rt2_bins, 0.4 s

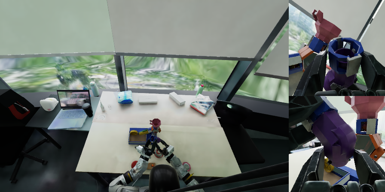R 324 -3 170, 68 69 26, 71 -70 0, 36. L 314 28 222, 83 -38 41, -55 -68 48, 40. Camera -73 66 1016, 70 4 -71, 6 -100 0

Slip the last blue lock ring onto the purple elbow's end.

0 128 128 128 128 128 128 255 128 129 130 128 127 129 99
